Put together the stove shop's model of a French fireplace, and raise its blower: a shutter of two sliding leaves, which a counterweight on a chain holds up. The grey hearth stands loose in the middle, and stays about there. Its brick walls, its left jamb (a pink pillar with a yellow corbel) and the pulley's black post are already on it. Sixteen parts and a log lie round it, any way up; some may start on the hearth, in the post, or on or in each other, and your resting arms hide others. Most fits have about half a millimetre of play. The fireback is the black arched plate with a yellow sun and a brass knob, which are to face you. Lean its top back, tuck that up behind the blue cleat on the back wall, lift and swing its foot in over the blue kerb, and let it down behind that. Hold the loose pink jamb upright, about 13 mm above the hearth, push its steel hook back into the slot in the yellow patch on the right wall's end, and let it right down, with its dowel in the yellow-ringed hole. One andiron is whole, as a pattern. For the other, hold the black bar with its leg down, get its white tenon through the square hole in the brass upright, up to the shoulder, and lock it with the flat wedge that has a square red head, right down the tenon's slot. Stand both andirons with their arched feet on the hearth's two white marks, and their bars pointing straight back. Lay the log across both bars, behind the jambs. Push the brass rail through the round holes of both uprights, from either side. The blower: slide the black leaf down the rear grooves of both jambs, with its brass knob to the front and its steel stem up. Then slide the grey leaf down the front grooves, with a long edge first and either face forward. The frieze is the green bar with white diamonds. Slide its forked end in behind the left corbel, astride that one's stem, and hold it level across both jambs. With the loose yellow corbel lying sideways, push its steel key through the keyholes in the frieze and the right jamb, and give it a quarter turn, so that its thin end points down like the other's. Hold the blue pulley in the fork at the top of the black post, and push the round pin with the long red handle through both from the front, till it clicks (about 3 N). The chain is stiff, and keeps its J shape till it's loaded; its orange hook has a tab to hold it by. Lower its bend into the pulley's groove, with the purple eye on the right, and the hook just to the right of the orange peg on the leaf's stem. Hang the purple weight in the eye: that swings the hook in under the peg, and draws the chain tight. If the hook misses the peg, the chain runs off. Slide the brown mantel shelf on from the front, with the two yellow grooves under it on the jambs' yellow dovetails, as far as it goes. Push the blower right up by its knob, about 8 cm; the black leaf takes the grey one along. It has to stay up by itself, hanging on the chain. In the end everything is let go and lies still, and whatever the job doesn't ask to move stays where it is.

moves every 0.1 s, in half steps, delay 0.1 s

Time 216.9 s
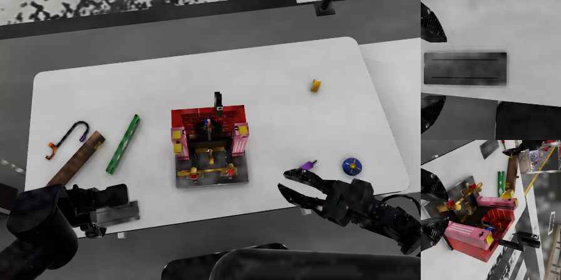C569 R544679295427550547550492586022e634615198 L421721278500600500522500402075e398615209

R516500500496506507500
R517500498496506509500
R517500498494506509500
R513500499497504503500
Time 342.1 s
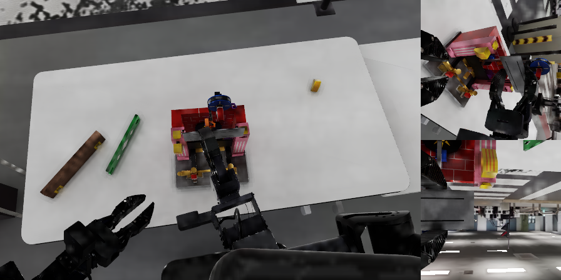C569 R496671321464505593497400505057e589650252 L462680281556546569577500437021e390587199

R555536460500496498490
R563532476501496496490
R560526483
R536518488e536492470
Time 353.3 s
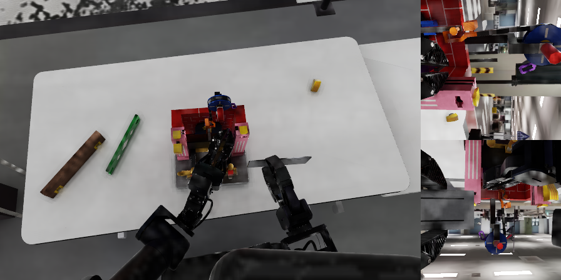C569 R534676307467508594498400508057e623638230 L512695333540500592592501460008e447651220

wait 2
L496494501
L496488501
L498490500
L499490498
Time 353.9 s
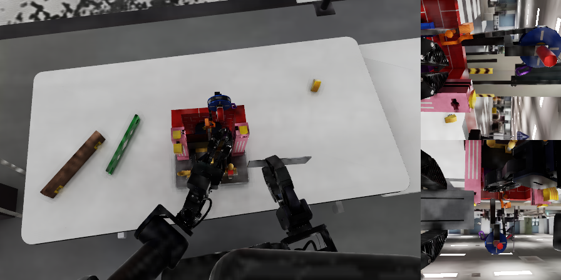C569 R534676307467508594498400508057e623638230 L511694334540500592592501460008e445651220

L497492497
L499494498
L499492498
L497490497
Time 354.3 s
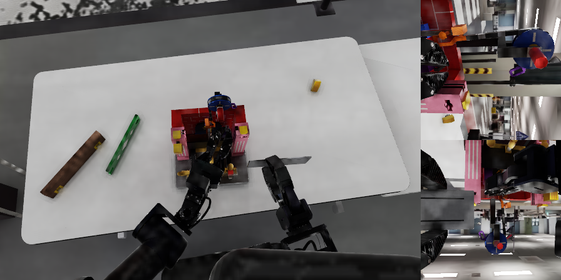C569 R534676307467508594498400508057e623638230 L511691334540500592592501460008e443651219

L499494498
L499492498
L497492497
L497492497
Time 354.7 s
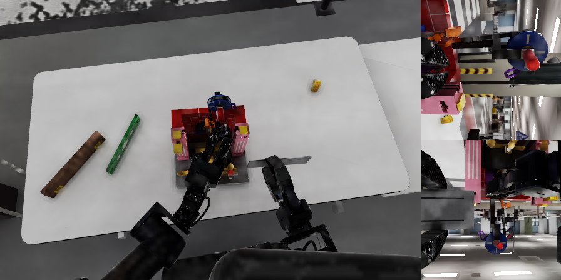C569 R534676307467508594498400508057e623638230 L510689334540500592592501460008e441650219

L499492496
L497490495
L497494497
L497494497
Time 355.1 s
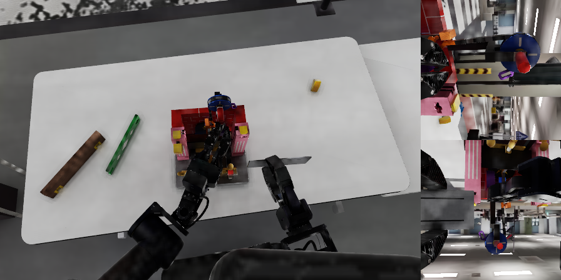C569 R534676307467508594498400508057e623638230 L509687333540500592592501460008e439650218

L497492497
L499492498
hold
hold
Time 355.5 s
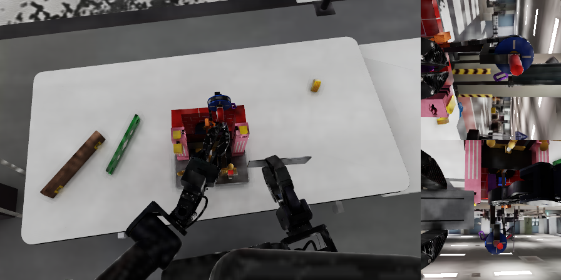C569 R534676307467508594498400508057e623638230 L508685333540500592592501460008e437649217

L499504498
L499504498
hold
hold
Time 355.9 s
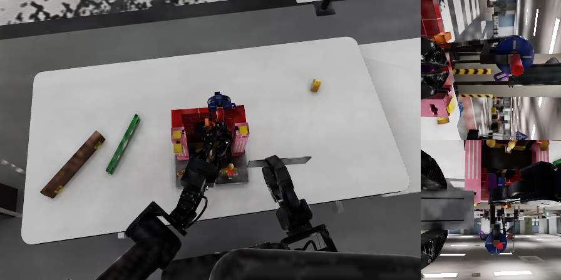C569 R534676307467508594498400508058e623638230 L508686333540500592592501460008e437649217

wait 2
L498498493
L495494486
L493494478
L494494474
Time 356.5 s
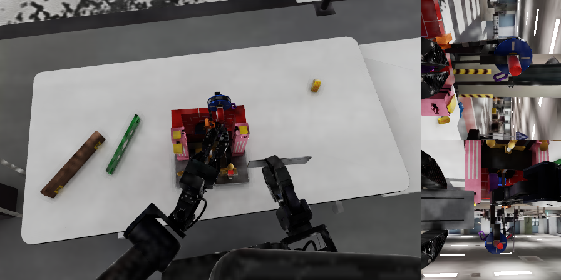C569 R534676307467508594498400508058e623638230 L507685331539500592592501461008e436649216

L495498470
L493498468
L492498463
L491498461
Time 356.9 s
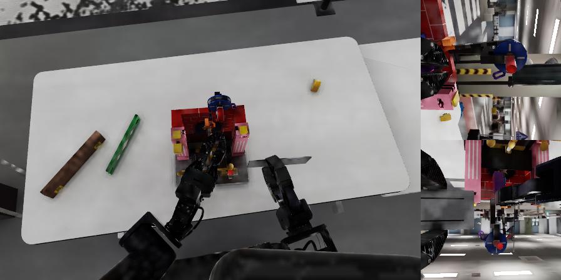C569 R534676307467508594498400508058e623638230 L505684326539500592592501461008e432647212

L488500456
L485500453
L481502452
L479500452
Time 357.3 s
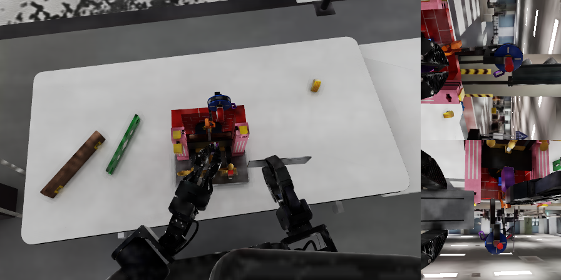C569 R534676307467508594498400508058e623638231 L502684317539500592592501461008e428645206

R479494509503486505490 L469502451
R460488521506472510490 L462504452
R451482533508476508490 L458506459
R442482535507484504490 L457504467e482484471
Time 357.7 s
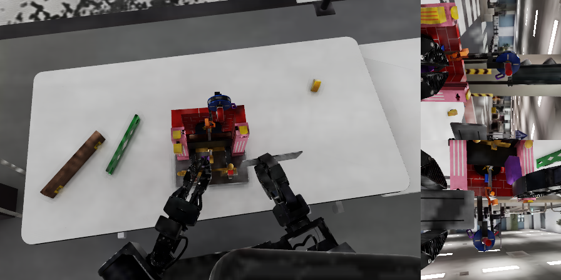C569 R528675309455505589501400506058e625636234 L495685308540500592592501460008e423641201

R444486526505488503490 L465504475e487488476
R444490519504498499490e456532504 L462508478
R437496516503508497490e429548495 L460510480
R437496514500512498490 L457512481
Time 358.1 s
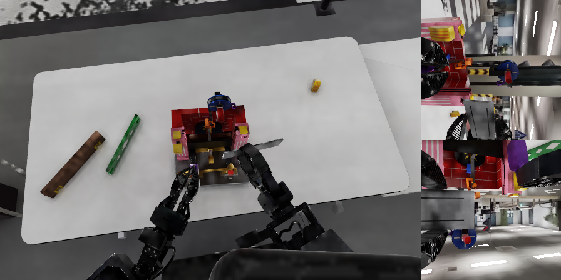C569 R517673314451502587501400503058e619641238 L488685303540500592592501460008e420639197

R436496511499510494490 L459514484
R429494512499510494490 L456516487
R432494508499510496490 L457516490
R442492525497508497490 L456518494
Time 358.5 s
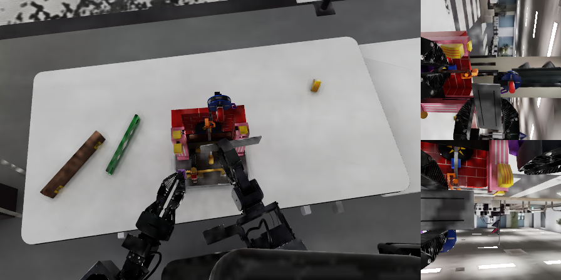C569 R503672316459504591498400504058e602649239 L479688300540500592592501460008e418637196

R448488543496508499490 L454522495
R458482547498508500490 L457522498
R473498543 L455518499
R486512540e476502505 L455516499
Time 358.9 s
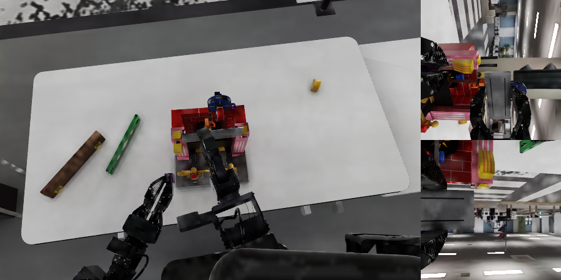C569 R493671323463508593497400507058e589652243 L470692298540500592592501460008e417636196

R494518535500504500490e481502502 L461518501
R499512520 L479510501
R500504508 L484508500
L482508500
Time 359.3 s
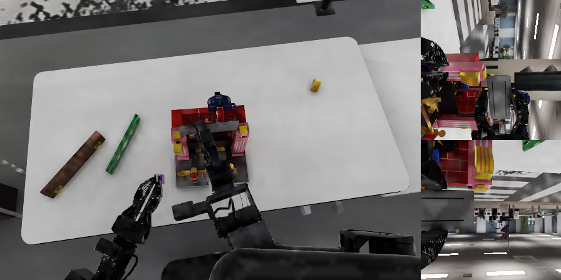C569 R492674328465508593498400507058e585653244 L464694298540500592592501460008e418637197

L479510501
L485506501
L487504501
L487504501e507506496
